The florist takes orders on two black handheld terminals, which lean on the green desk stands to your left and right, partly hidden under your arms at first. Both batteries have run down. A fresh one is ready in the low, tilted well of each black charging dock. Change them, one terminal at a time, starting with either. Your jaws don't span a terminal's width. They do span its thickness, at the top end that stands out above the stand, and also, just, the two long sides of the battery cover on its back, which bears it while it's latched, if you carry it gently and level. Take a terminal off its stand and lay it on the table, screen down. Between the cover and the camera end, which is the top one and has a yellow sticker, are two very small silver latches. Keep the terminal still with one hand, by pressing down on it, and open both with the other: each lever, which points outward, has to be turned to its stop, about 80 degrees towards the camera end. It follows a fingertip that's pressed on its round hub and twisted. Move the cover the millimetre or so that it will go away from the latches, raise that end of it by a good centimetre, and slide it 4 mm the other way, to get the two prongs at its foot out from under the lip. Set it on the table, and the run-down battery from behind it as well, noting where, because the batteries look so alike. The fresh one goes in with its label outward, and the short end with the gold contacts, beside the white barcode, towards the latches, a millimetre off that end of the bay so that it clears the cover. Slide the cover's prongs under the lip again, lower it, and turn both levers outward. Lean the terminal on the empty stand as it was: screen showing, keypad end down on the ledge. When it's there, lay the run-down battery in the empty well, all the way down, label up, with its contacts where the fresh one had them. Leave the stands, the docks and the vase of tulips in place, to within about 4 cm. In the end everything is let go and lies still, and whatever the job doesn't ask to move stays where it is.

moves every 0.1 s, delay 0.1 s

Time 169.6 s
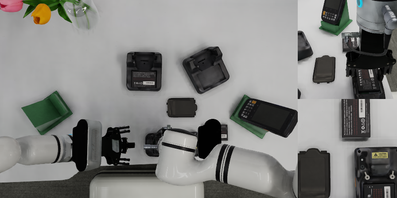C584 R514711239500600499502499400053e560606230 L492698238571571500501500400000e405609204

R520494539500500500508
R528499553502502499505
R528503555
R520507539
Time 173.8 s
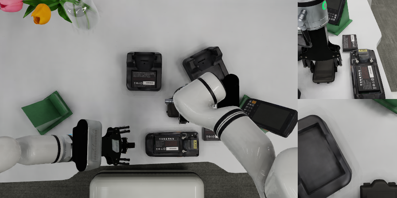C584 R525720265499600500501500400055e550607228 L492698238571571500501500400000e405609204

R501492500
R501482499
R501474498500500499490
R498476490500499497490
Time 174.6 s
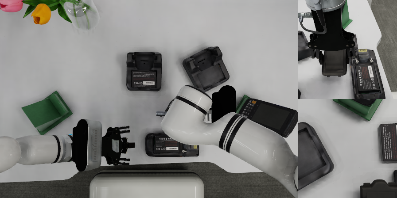C584 R522708255508600500499500400055e557602232 L492698238571571500501500400000e405609204

R480499459499498493490
R484502469500498495490
R488505478500497496490
R495505489
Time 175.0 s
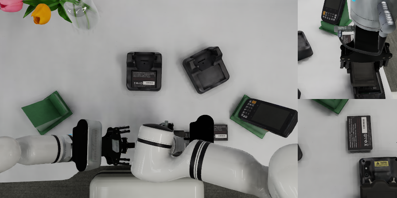C584 R516709241516599500501500400055e549603230 L492698238571571500501500400000e405609204

R497505495
R499504499
R498502498
R499501498
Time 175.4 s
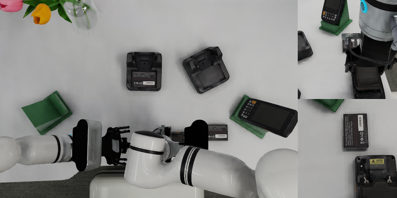C584 R515710239518598501502500400055e546604229 L492698238571571500501500400000e405609204

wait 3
R499501499
R498501499
R498501499
R498502499
R498502500
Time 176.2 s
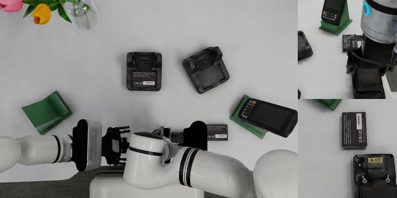C584 R515711238518598500502500400055e546605228 L492698238571571500501500400000e405609204

hold
R500501500
hold
R500501500
R500502500
R500502500
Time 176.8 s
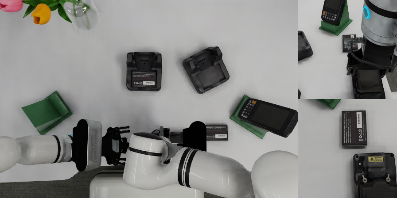C584 R515712238518598500502500400055e545605228 L492698238571571500501500400000e405609204

Re499496502
R500502500e499496502
hold
hold
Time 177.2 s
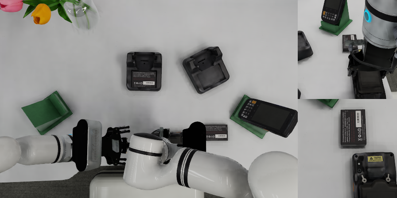C584 R515713238518598500502500400055e545605228 L492698238571571500501500400000e405609204

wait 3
R500501500
R500502500500499501490
R499502500
R499502500
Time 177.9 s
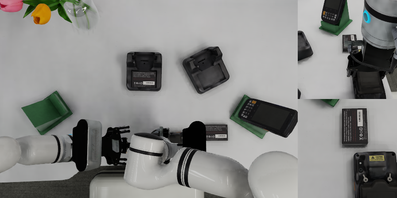C584 R514713238517599501503500400055e545605228 L492698238571571500501500400000e405609204

R498501500
R496501498
R495501498
R496501498500500503490
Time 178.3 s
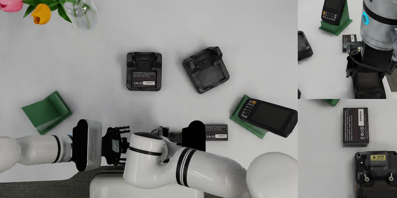C584 R514713239517598501503500400055e545605228 L492698238571571500501500400000e405609204

R496502498500500506490
R501502500500500508490
R503502502500500508490
R503502502500501508490
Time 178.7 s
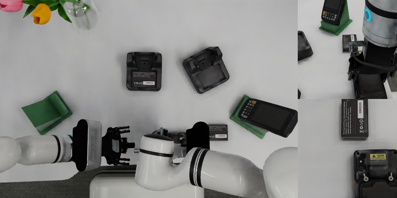C584 R512714238508600500504500400055e551605229 L492698238571571500501500400000e405609204

R503502501500501506490
R503502500500501505490
hold
hold
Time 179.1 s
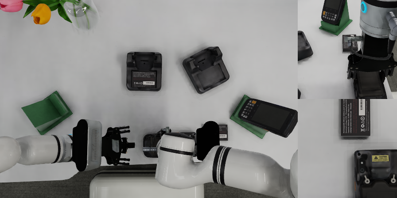C584 R513715238500600500503500400055e558606230 L492698238571571500501500400000e405609204

hold
hold
R500500500500500500514
R500500500500500500507
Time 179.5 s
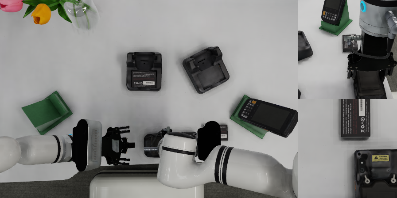C584 R513715238500600500503500400055e559606230 L492698238571571500501500400000e405609204

R500500500500500500505
hold
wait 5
R500498500
R500496500
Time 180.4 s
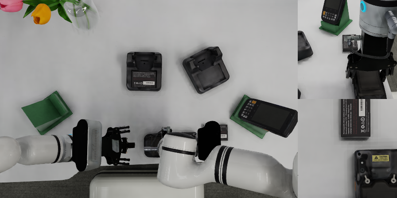C584 R513714238500600500503500400060e559605230 L492698238571571500501500400000e406610205

R501490500500501499500 L508504500
R501485500500502499500 L516509499
R506478498500510497460 L532518497
R512472496499519495460 L543525497
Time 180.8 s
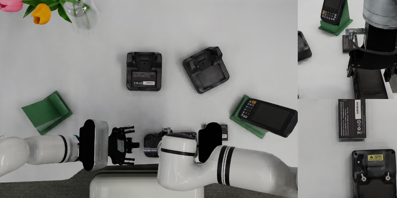C584 R514710237501600500498500400054e560603231 L496701238570571501501500400000e409612205

R513475496499518495460e505494503 L539523496
R512480497500515495471e504497502 L528521497
R507490497500508497484 L514515499
R502497499 L507507497
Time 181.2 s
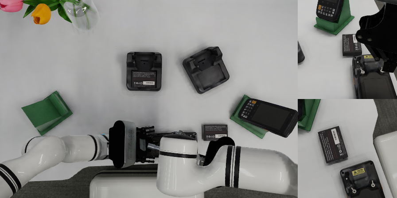C584 R518701235507600498474500403001e562601233 L508711238570571501501500400000e421619207

L502504500
L501504499
L501502499
L499502499
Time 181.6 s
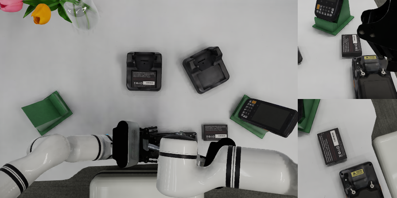C584 R518701235507600498473500404000e562601233 L510713238571571500501500400000e424620206

L499502499
L499502499
L499502499
L499502499
L498502499
L498502499
L498502499
L498502499
R508512498 L498502499
R516524495 L498502499
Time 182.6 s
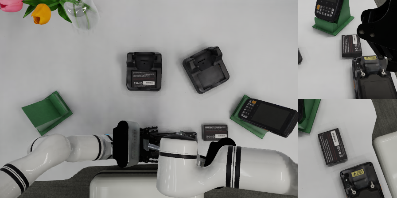C584 R520702235508600498474501403000e563602232 L510713238571571500501500400000e424621206

R520531492 L498502499
R519532492 L498502499
R510522494 L498502499
R500510496 L498502499
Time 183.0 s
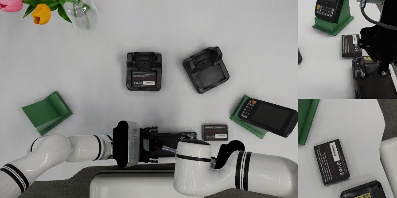C584 R528713234508600498473501404000e567606229 L510713238571571500501500400000e424621206

R496505498 L498502499
R498505498e499509494 L498502499
R499504498e500509494 L498502499
R500503497 L498502499
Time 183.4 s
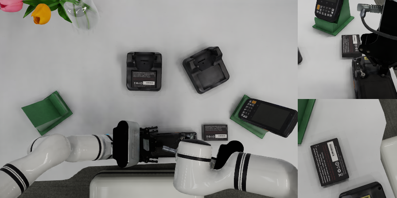C584 R526715234507600498474500404000e567608228 L510713238571570500501500400000e424621206

R501502497499508499500 L498502499
R500502497499516500500 L498502499
R500502496499525500500 L499502499
R500502496499532500500 L499502499
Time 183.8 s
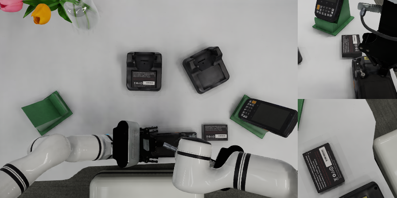C584 R526715233507600497457500410000e567610227 L510713238571570500501500400000e424621206

R499502496499535500500 L498502499
R499502495499536500500 L498502499
R499502495499536500500 L499502499
R499502495499537500500 L499502499
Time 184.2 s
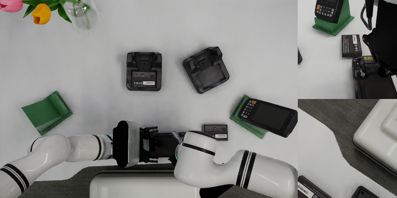C584 R525715233504600494416500445000e569613224 L510713238571570500501500400000e424621206

R499502495499537500500 L498502499
R498502496499536500500 L498502499
R498502496499536500500 L499502499
R497502496499536500500 L498502499
